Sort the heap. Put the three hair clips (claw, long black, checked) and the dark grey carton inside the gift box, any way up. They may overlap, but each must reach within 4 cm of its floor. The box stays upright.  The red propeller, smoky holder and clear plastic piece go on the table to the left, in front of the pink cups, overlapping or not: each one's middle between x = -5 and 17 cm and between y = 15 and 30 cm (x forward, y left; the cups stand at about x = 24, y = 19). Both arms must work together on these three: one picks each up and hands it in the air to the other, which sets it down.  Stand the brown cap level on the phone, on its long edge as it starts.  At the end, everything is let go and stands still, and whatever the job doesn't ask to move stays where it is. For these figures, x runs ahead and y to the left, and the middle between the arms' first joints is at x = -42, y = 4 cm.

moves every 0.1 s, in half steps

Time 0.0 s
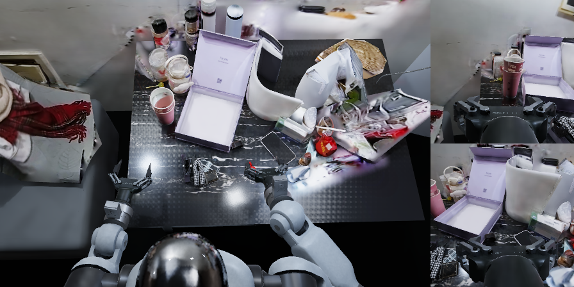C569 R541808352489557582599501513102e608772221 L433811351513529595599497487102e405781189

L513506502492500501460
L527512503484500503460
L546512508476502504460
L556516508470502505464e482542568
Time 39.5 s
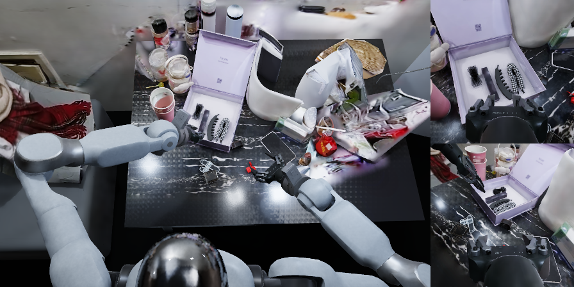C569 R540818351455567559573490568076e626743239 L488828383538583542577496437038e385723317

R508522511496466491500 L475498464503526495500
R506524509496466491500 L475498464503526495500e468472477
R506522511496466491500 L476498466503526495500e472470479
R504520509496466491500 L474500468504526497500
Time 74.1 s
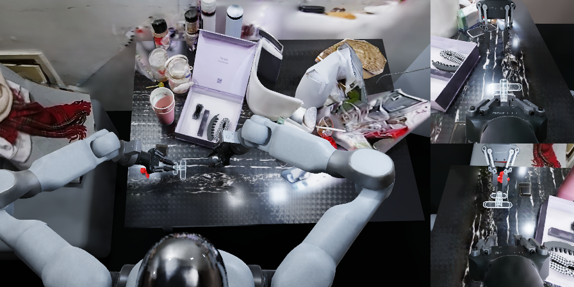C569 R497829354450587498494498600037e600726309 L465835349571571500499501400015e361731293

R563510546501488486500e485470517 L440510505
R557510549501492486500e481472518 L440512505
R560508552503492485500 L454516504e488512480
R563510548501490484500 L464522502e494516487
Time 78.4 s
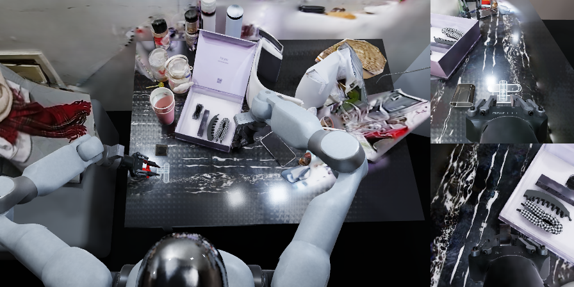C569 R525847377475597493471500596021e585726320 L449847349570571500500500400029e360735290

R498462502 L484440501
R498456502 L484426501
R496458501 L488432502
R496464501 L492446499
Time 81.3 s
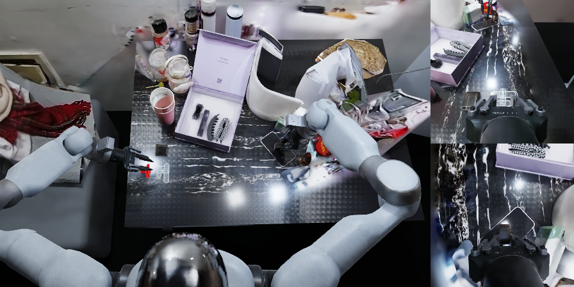C569 R567839371474597503508499600021e611722297 L445831350571571500500500400029e355728283

R510520498
R506520499
R504512499
R500510502
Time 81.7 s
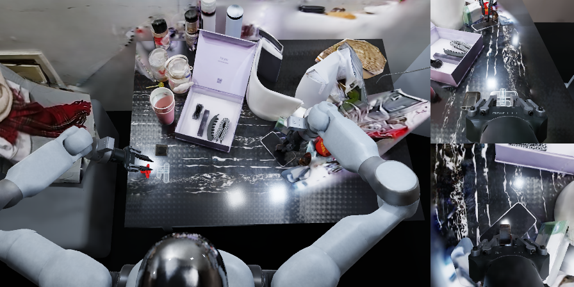C569 R569842371474597503509499600021e611723297 L445831350571571500500500400029e355728283

R498514502
R498516500
R498516500
R498510500
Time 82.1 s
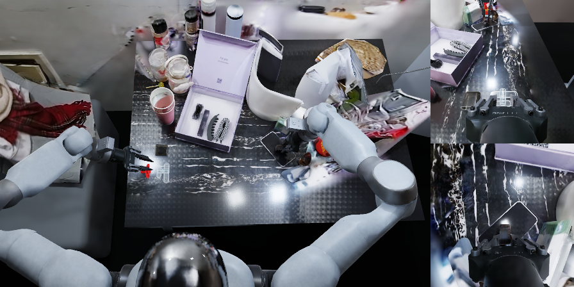C569 R569845371474597503509499600021e611724298 L445831350571571500500500400029e355728283

R498506500
hold
hold
hold
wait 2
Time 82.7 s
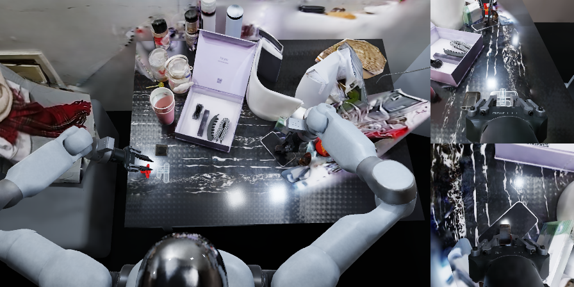C569 R568845371474597503509499600021e611724298 L445831350571571500500500400029e355728283

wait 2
R500500500500500500515
R500500500500500500515
R500500500500500500513
R500500500500500500505
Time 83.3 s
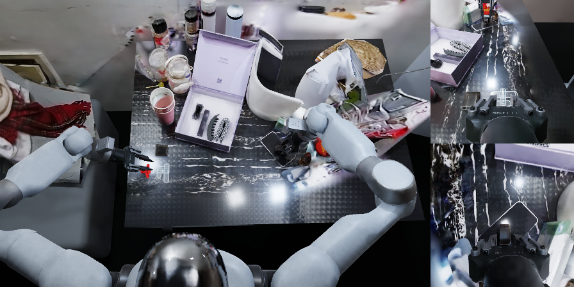C569 R568845371474597503509499600035e611724298 L445831350571571500500500400029e355728283

hold
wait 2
R500478500
R500458500
R499430496
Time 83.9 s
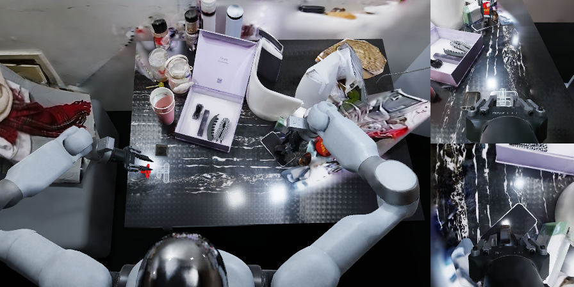C569 R568840370474597503509500600035e612722296 L445831350571571500500500400029e355728283

R500416490
R500424486
R497438484
R498468488
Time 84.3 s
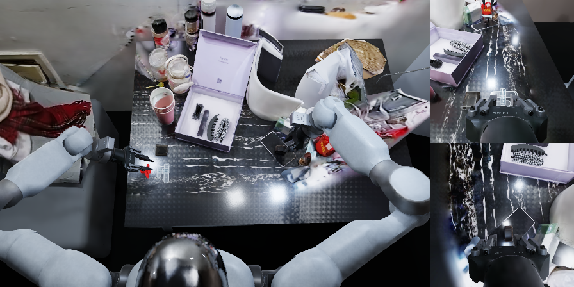C569 R568827368474597503509499600035e615717291 L445831350571571500500500400029e355728283

R500488498
hold
hold
hold
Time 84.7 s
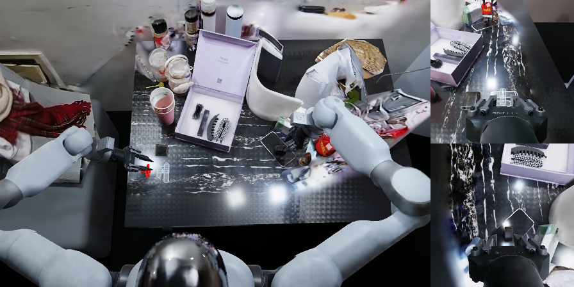C569 R568827368474597503509499600035e616716291 L445831350571571500500500400029e355728283

hold
hold
hold
hold
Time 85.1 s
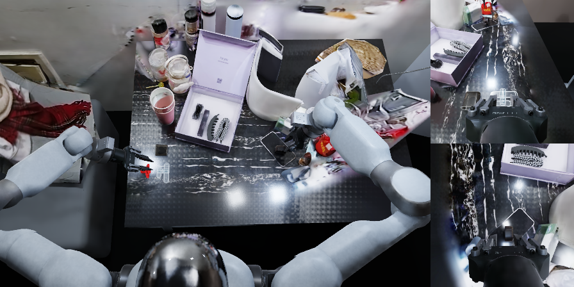C569 R568827367474597503509499600035e616716290 L445831350571571500500500400029e355728283

hold
hold
hold
hold
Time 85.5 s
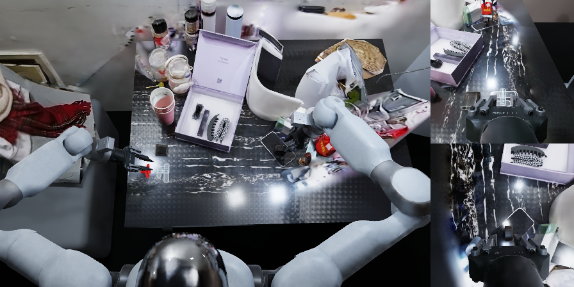C569 R568827367474597503509499600035e616716290 L445831350571571500500500400029e355728283

done
